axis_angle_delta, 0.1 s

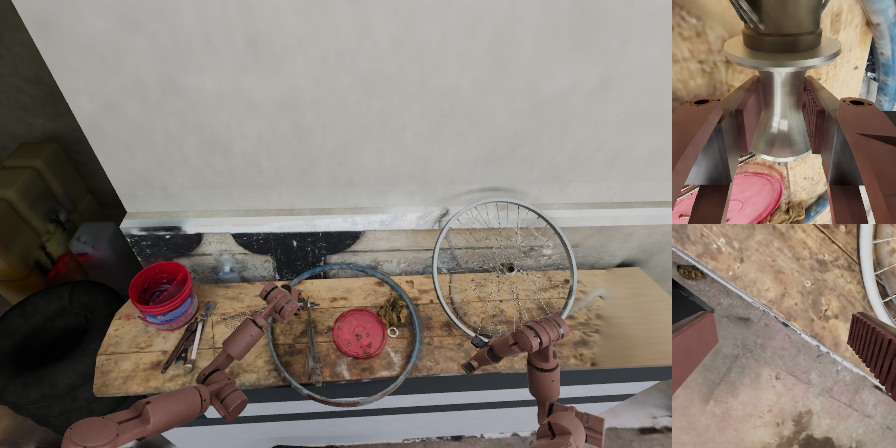R 392 -446 141, 29 0 -96, 62 -77 19, 81. L 600 116 67, 43 -19 -88, 90 -1 44, 25. Camera -91 -6 1190, 70 1 -71, 4 -100 3

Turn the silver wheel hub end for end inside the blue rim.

right position: 0.0 0.0 0.0
left position: -2.0 1.4 -0.2; rotation: 0.00 0.05 -1.00 19.9; gripper: 0.0
